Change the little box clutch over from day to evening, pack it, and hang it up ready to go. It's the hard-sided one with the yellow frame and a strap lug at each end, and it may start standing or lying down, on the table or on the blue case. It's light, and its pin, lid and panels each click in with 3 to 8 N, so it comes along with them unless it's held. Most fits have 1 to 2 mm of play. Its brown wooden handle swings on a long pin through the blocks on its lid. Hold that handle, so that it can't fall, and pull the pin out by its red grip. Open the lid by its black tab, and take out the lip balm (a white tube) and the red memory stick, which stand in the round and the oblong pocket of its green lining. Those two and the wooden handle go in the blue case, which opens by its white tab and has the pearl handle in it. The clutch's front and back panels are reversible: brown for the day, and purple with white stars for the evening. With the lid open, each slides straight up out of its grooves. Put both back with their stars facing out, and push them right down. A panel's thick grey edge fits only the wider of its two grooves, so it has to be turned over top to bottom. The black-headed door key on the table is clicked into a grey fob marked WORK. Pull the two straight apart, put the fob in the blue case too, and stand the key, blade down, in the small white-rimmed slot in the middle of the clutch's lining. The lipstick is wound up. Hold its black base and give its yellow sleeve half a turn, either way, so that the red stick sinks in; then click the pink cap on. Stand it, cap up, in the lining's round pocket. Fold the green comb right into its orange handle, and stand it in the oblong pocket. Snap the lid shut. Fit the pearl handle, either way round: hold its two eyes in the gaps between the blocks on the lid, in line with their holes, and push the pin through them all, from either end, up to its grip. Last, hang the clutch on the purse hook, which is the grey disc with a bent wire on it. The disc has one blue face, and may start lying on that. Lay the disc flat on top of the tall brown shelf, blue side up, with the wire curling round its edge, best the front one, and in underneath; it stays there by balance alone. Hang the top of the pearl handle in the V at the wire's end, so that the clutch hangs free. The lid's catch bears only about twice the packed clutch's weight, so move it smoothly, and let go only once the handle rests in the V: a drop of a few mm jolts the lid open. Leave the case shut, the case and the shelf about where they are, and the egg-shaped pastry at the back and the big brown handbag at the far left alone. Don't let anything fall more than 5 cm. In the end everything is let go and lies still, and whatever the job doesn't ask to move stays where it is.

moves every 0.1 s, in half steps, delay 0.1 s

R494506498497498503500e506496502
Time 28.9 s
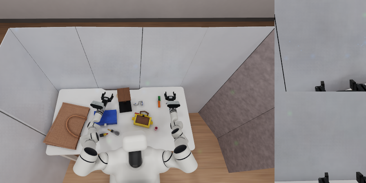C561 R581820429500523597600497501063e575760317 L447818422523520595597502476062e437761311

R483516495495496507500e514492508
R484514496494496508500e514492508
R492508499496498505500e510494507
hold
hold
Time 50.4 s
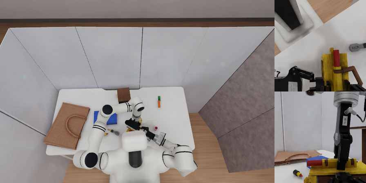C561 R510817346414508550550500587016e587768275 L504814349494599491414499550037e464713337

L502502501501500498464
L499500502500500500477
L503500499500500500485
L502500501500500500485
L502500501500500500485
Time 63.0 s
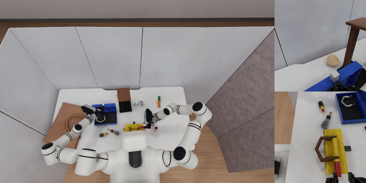C561 R523815351458591498496500600028e593702337 L439812388533557575592500460000e391734287

L500500515
L499502517
L500500520
L501498518
L502498516
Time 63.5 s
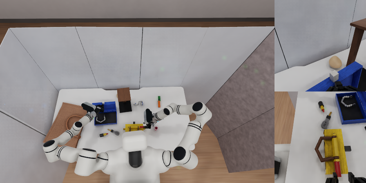C561 R523815351458591498496500600028e593702337 L439812392533558575591500460000e392735290

L501500518
L500498515
L501498507
L503498503
hold
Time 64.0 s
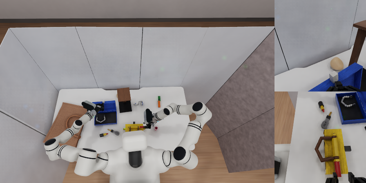C561 R523815351458591498496500600028e593702337 L439812395533557575591500459000e393736291

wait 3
L522500479500516496500
L543500460499532493500
L548506444498536490500
L549504445499536491500
L549502447501534492500
L550500449501534492500
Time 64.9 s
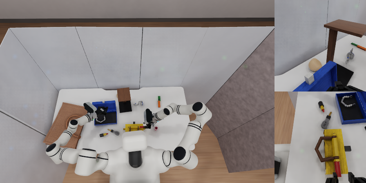C561 R523815351458591498496500600028e593702337 L450812385556554562576496435000e395742287

L549500451502532494500
L551498452505532498500
L553496451506532501500
L551498452507530503500
L552500450508526508500
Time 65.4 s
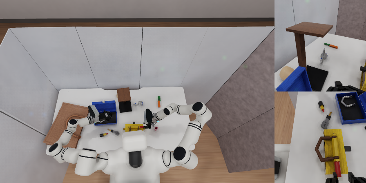C561 R523815351458591498496500600028e593702337 L463812372573551545554498416000e397744288

L554498449507526509500
L550498449507524514500
L546502452508520517500
L551500452508520521500
L549504451508518523500
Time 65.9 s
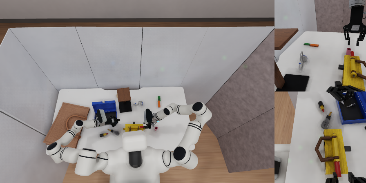C561 R523815351458591498496500600028e593702337 L476813359575558532535507407000e396740291

L548502453510518528526
L548504453509516530526
L576490450508520517520
L531488483511516520500
L521494487513512531500e661368662
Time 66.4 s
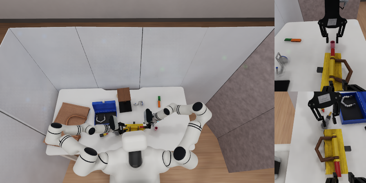C561 R523815351458591498496500600028e593702337 L490815344566571524521513403025e401719313

L518500493510506539500e684400624
L539502471505510535500e680434583
L538502466502512525500
L526500479502508512500
L519500482500504511500
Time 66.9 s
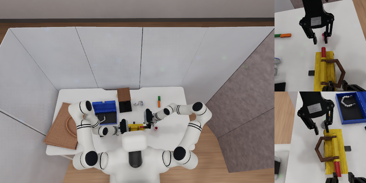C561 R523815351458591498496500600028e593702337 L496816340548584525511522403025e437700337

L514502482499502513500
L519500480500506511500
L515502485500504511500
L514502488501504509500
L514500488499504508500
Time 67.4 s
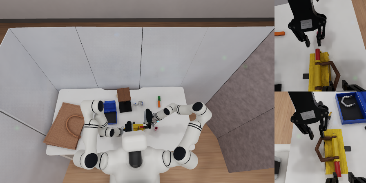C561 R523815351458591498496500600028e593702337 L499817336539589524507523403025e453696337

L512500488499502508500
L514500487499502508500
L510500491
L504500495
hold
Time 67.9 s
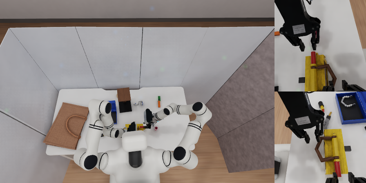C561 R523815351458591498496500600028e592702337 L501817334535591522504522403025e463693335

hold
R492516499 L505518504
R486530498 L510532507498502499500
R483532495 L510534507
R484526496500502500500 L507528503496500500500
R490516498 L504518500
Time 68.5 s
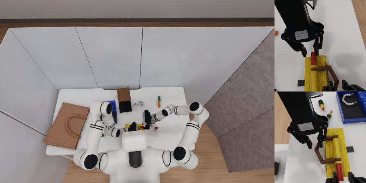C561 R521820350458591498496501600028e590705339 L503822336535591521504521402025e463697336

R491510501 L504514500
R492512503 L504514500
R493514501 L504514502
R494514499 L504514500
R494514499 L504516500
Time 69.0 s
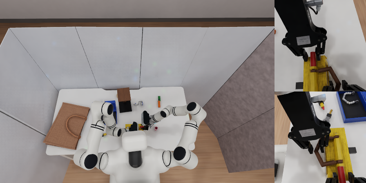C561 R519823350458591498497501600028e587708340 L504826336535591521504521402025e464701337

R494514499 L504516500
R496508500 L502510501
L499504497
R499500502502500501473 L499502497500500500475
R499500502502500501473 L499500497500500500475
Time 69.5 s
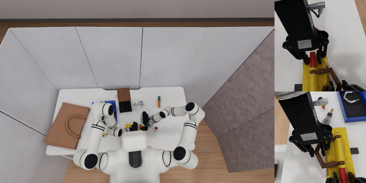C561 R518825350458591498497500600022e586710340 L505828337535591521504521402020e464703337

R500500500500500500484 L498500499500500500486
R500500500500500500487 L498500499498500499486
R501500498500500500487 L499500497498500499486
R500500500500500500487
hold
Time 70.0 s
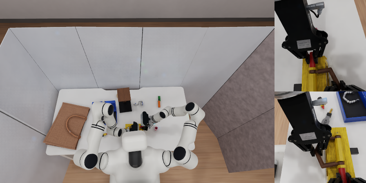C561 R518825350458591499497500600014e587710340 L505828337535591520504520402015e464703337

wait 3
R515500500
R528500501
R551502502
R570502504 L497502501
R579504503 L493504501
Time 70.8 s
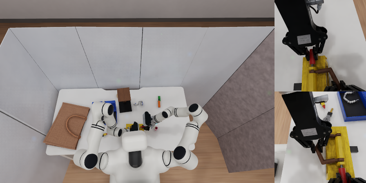C561 R523825350456590498495500600014e592711338 L506828336536591520504520402015e464703337

R568504503 L496502500
R554502501
R534502501
R527502503
R525502502
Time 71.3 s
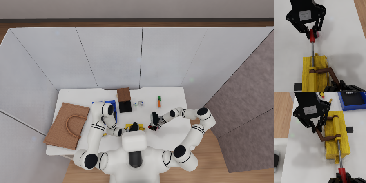C561 R536825350457590498496500600014e601711332 L505828336535591520504520402015e464703337

R527502503
R523500503
R521500502
R519500502
R518500503
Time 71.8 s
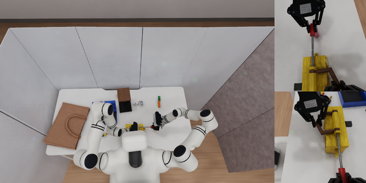C561 R540825350457590498496500600014e605712330 L505828336535591520504520402015e464703337

R518500503
R512500503
R506500501e497494503
hold
R499498506
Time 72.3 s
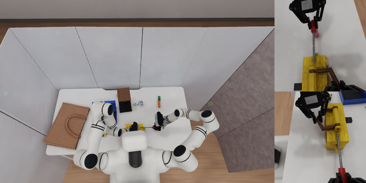C561 R543826350458591498496501600014e606712329 L505828336535591520504520402015e464703337

R498498506
R498498504
hold
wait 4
L500490500
L500478500
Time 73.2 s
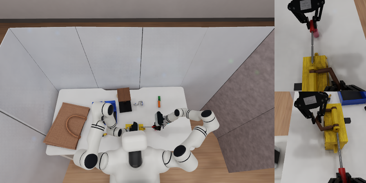C561 R543825351458591498497500600014e606711329 L505828336535591520504520402015e464702337

L501468503
L504466502
L496456509503500499490
L485448515
L465468531507496499490
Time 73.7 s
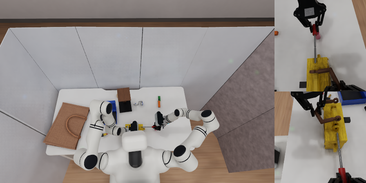C561 R543825351458591498497500600014e606711329 L503820337535592520504520402015e462695336

L450492542509494499490
L441506542507492499490
L463504530505494498490
R485508520500508500490 L463504532506494501490
R470514539500516500490 L453504539507496499490
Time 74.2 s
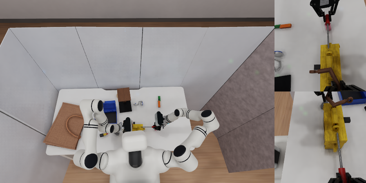C561 R543826351458591499498500600014e605711330 L492818345534590527508526404015e450693337

R459516550502518501490 L440506548509494499490e426514499
R470510531500510500490 L458504532506494501490
R471514527500510500490 L459506530504494500490
R468524534500514500490 L450508540505496498490
R461526540499516502490 L438510548507494499490
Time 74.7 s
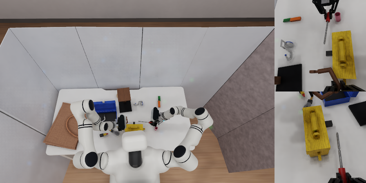C561 R537829362459591505512500599014e598715334 L480819354533588534511532406015e438696336

R470516524499510502490 L459508530504494500490
R476528516500508500490 L462516527500496500490
R478544521500510500490 L457526534496500498490
R472550525499510502490 L441532542496498500490
R481534509497506501490 L460520527
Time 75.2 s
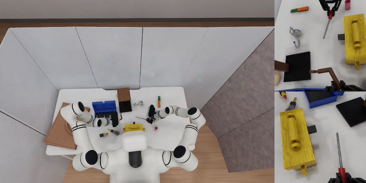C561 R531837370459591511523499597014e591722337 L469824363533588535513532406015e425701333

R488526497 L465526520492500499490
R489526500500502500490 L466540525486504496490
R490528502500504500490 L444548535487500501490
R492522499 L456538521490498502490
R496516498 L472534510491498501490
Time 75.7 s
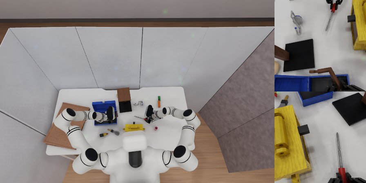C561 R528843372460591512527499596014e587728337 L459832370533590527512525404015e413712327

R496514494 L481534509492502499490
R499512493 L477534512492500499490
R499510493 L482528507492498499490
R498508495 L489520506
R498506495 L495518502
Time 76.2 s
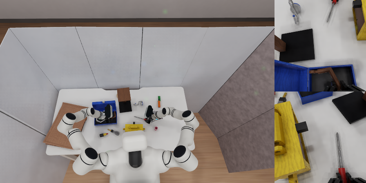C561 R528846372460591512527499596014e586731336 L454839373534592521510518402015e411722325

R498504495 L498516499
R498502495 L501516498
R497502497 L500516500
R497502497 L500516500
L498514499
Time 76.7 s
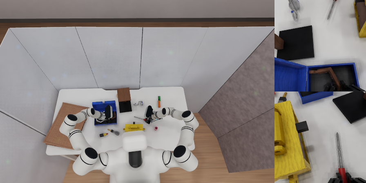C561 R528846372460591512527499596014e586732336 L454843373534592521511518402015e412726324

L498508499
hold
hold
hold
hold
R500500500500502500514 L499500502500500500514
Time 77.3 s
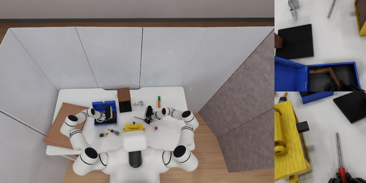C561 R528846372460591511526500596014e585732336 L454845373534592521511518402015e413728324

R500500500500502500511 L500500500499502502506
R500498500500500500509
hold
hold
hold
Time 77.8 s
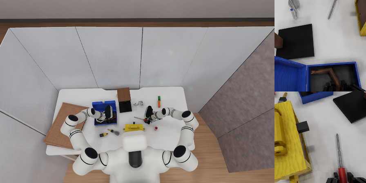C561 R528846372460591511527500596024e586731336 L454844373534592521511518402020e413727324

hold
R519460497 L487462490
R534422491 L473422482500502500500
R535424489503494508500 L489422495501516503500
R527442483505488513500 L514446502499526506500
